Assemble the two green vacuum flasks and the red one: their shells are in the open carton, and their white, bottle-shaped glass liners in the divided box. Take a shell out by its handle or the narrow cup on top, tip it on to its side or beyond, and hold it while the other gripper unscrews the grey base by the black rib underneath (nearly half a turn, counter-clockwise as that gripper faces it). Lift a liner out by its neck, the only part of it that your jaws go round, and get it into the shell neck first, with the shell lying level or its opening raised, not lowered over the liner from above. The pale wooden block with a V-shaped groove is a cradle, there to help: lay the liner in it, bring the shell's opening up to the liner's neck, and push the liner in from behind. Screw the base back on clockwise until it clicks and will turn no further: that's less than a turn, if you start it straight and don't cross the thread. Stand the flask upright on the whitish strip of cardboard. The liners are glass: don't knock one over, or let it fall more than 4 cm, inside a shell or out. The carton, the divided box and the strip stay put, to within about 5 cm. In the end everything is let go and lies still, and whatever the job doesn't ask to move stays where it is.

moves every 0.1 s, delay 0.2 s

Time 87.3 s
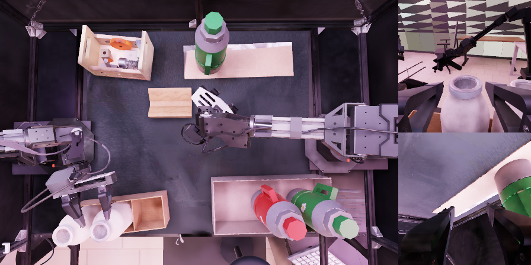C586 R518684289527588539428491569039 L434654202523500403597500523055

R511503484495512503500
R510502487495510503500
R509501486496510503500
R510502485495512502500
R510502484495513503500
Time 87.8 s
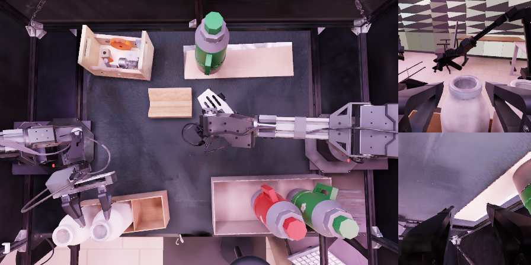C586 R522686283529591529442493581039 L434654202523500403597500523055

R509501487496511502500
R509501487496510502500
R510501485495511501500
R510501484495513502500
R509501486496511501500
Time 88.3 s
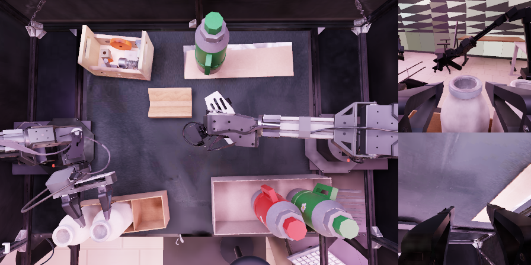C586 R526687278531593518457497590039 L434654202523500403597500523055

R508500485496511501500
R509500484495512501500
R510500483495513501500
R509500486496510500500
R508499486496510500500
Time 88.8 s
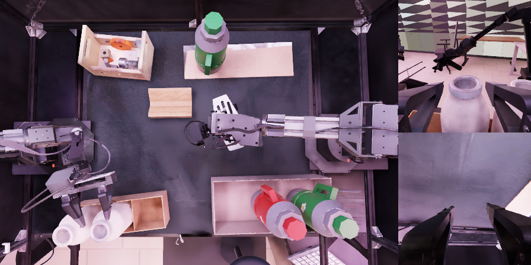C586 R530688272532594509473501596039 L435654202523500403597500523055

R508499484496512500500
R509499482495513500500
R508499485496511500500
R508499486496511499500
R508499484495512499500
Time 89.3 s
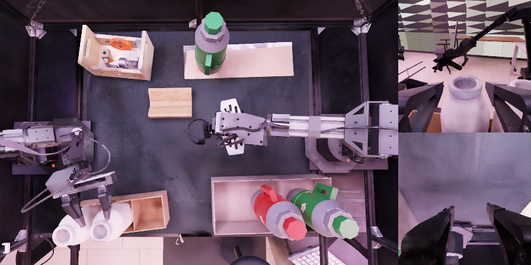C586 R533688267533594499490505599039 L435654202523500403597500523055

R509498482495513499500
R507498486496510499500
R507498486496510498500
R508498484496512498500
R509498482495513498500
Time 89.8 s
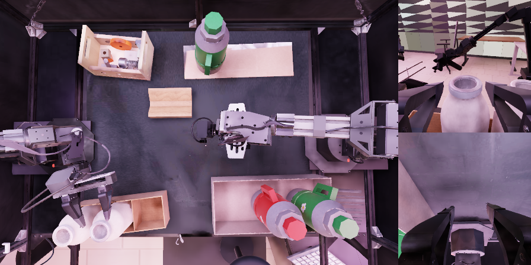C586 R536688261534593489507510599039 L435654202523500403597500523055

R507498485496510498500
R506497486496511498500
R507497484496512497500
R508496482495513497500
R506497486496510498500
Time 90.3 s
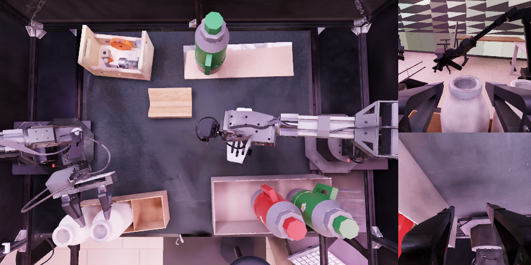C586 R540687255534591478525513596039 L435654202523500403597500523055

R506496486496510498500
R507496485496512496500
R507496482495513496500
R506497486496510497500
R506496486496510496500
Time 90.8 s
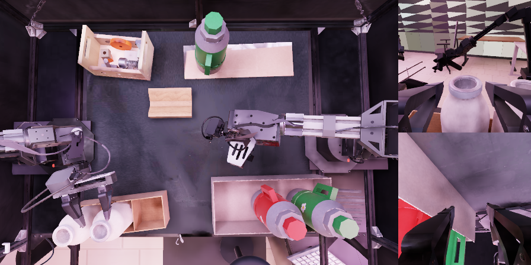C586 R543686249534589468543516589039 L435654202523500403597500523055

R506495485495511495500
R506494483495513495500
R505495487496509497500
R505495486496509496500
R506494484495511495500
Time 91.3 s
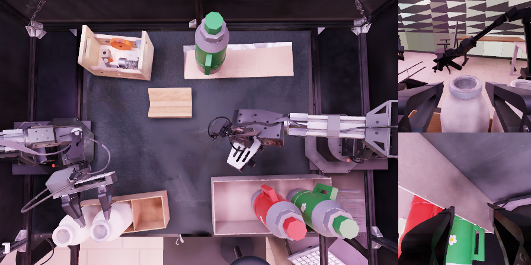C586 R545684243533585459557517580039 L435654202523500403597500523055

R506493483494513494500
R504495487496509496500
R504495488496509495500
R505494486495511494500
R505493485495512493500
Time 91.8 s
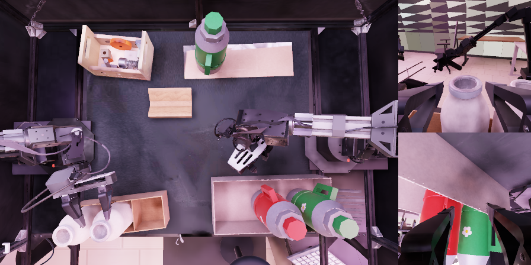C586 R547682238532581450570515570039 L435654202523500403597500523055

R504494488496509495500
R505491485494512493500
R506489480493516490500
R506487478492517489500
R506486478492517489500
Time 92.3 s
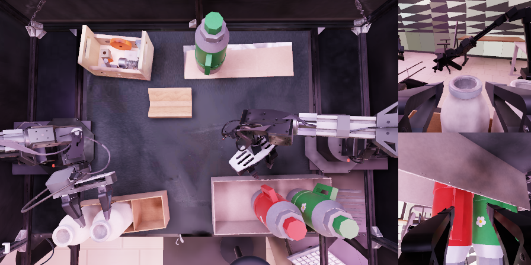C586 R550678231529573439585509552039 L435654202523500403597500523055

R505489482493514490500
R504491486494510492500
R502495491496506495500
R502498495497503497500
R502499497498501498500
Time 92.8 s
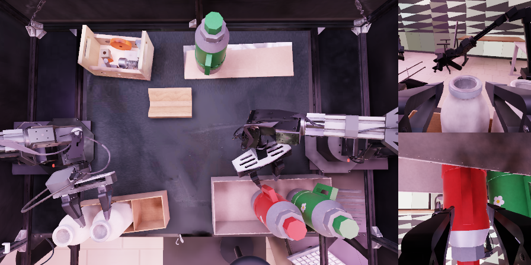C586 R551674225527566430593502537039 L435654202523500403597500523055

R502500497
R501500497
R501500497
hold
hold
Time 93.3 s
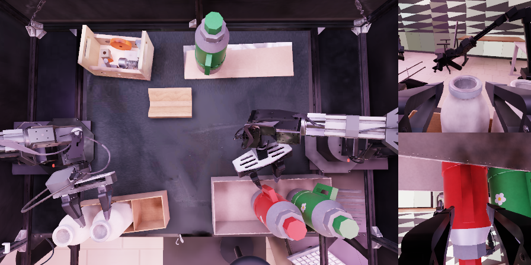C586 R551673224526565429593502536039 L435654202523500403597500523055

hold
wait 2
R502504497 L502503497
R502507494 L503505493
R502507494 L502504493
R502507492 L502504492
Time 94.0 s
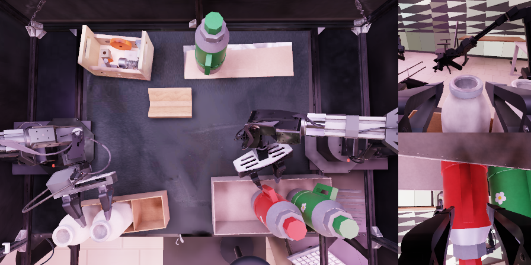C586 R552674224526565428594501535039 L435655200523500403597500523055

R502507491 L502505492
R503508490 L501505490
R503508491 L501505491
R502507492 L501505492
R502506492 L501506493
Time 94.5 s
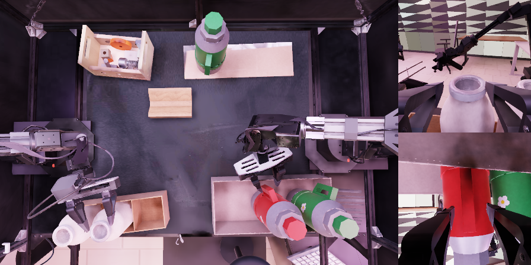C586 R553677221526565428594501535039 L436656197523500403597499523055

R502506493 L501504494
R502506493 L501503494
R501505494 L501502495
R502505495 L500502495
R502504495 L500502495
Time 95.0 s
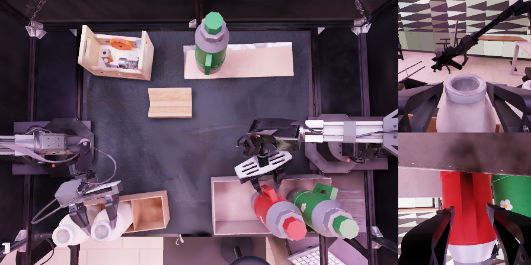C586 R553679219526565428594501535039 L437658195523500403597500523055

R502504495 L500502496
R502504494 L500502496
R502504494 L500502496
R502504494 L500502496
R502505495 L500502496
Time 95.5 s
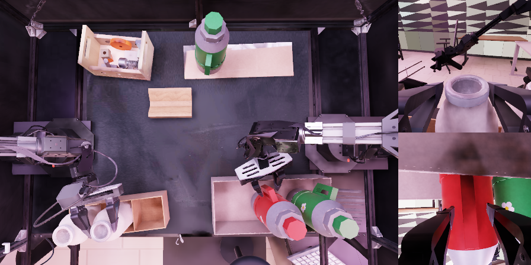C586 R554680217526565428594501535039 L438659193523500403597500523055

R502504495 L500501496
R502504495 L500501496
R501504495 L499501496
R502505495 L501501497
R502503495 L500501498
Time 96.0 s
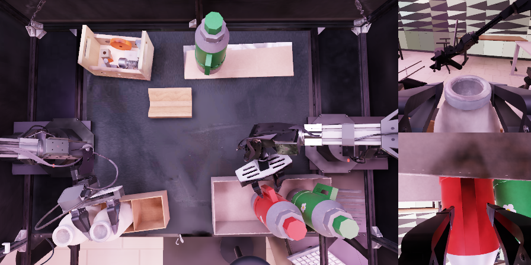C586 R554682216526565428594501535039 L438660191523500403597500523055

R502502496
R501502497
R501501498
R501501498
R501501498
R501501498
hold
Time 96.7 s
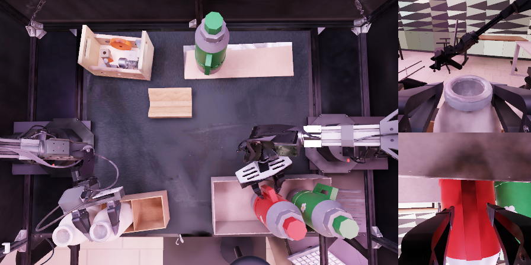C586 R555682215526565428594501535039 L438660191523500403597500523055

hold
hold
hold
R500500500500499500461 L500499500500500500460
R500500500500499500461 L500500500500500500460
R499499500500500500475 L500500500500500500460
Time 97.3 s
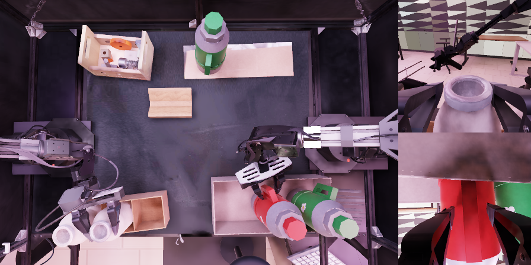C586 R555683215527564428593501536020 L438660191523500403597500523047

R500500500500500500487 L500500500500500500460
R500499501500500500487 L500499500500500500460
R499500501500500500487
R500490500 L500490500
R500481500 L500481500
R499461500 L501462500
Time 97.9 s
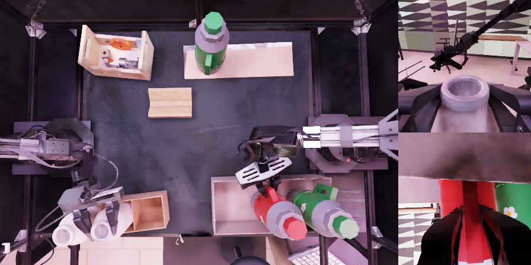C586 R555682215528564429593500537014 L438659191523501403597500523047

R497445500 L502445499
R497433499 L503433499500500497490
R499428499 L502427499500500496490
R499433499501498505490 L504434503499497495490
R498439499502497507490 L505440506499495494490
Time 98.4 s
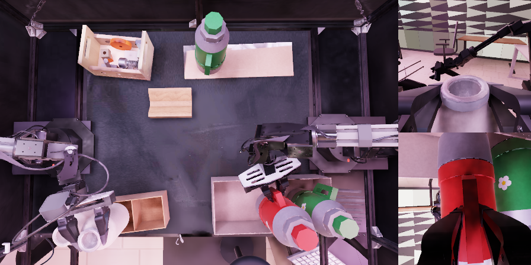C586 R555659216528565429593499537014 L437636191524501403597502524047

R498457500504495509490 L509460510498491495490
R498471501505494510490 L512475514497488494490
R497478502505494510490 L514484516497487494490
R497484501503496508490 L511489512497490497490
R498486501503497508490 L510494512497490497490
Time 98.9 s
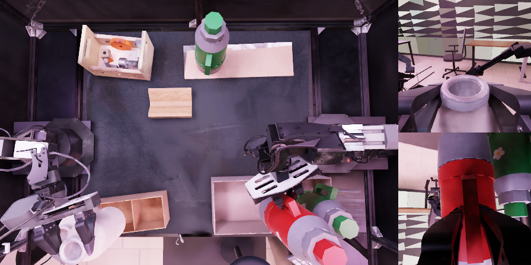C586 R554646217527572436590505543014 L439624194534498406594496534047

R498488501504496509490 L511497514497489497490
R498486501504495510490 L512497517497488496490
R498487501504495510490 L513497517497488497490
R498487502504495510490 L513498517497488497490
R499488502504495510490 L513498517497488497490
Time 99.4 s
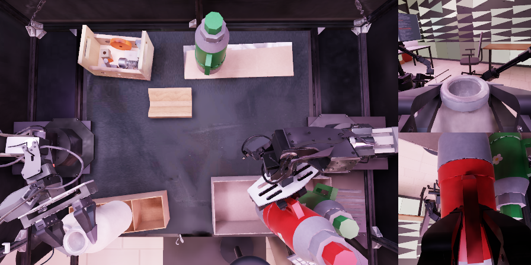C586 R553643218523579443586511550014 L442624201548493413587492549047

R499488502504495510490 L513498517497487497490
R498488502505495510490 L512498518497487497490
R499490501503496508490 L510498513498491498490
R499490501503496508490 L510499514498491499490
R498490502503496509490 L511500515498490499490
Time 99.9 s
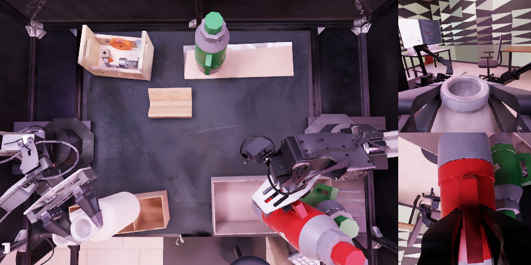C586 R552641219519584450580516557014 L445624206560490421578489561047

R499490502504495509490 L513499518499488498490
R499490502504495510490 L513499518498488498490
R499490501503496509490 L511499516498490498490
R498490502503497508490 L511500516498491499490
R497491502503497509490 L511500517499490499490
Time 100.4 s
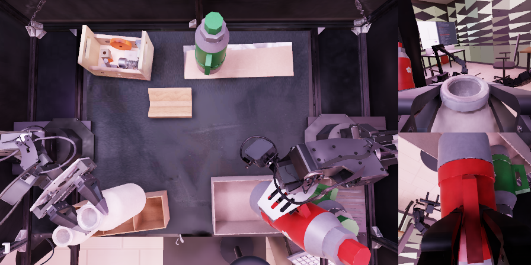C586 R552640221514589456575519564014 L449625212570487430569488572047

R498491503503496509490 L512501518499489499490
R498491502503496509490 L512500518499489499490
R498491503503496509490 L512500519499489500490
R498492501502497507490 L509500514499493500490
R498492502502498507490 L509500514499493500490
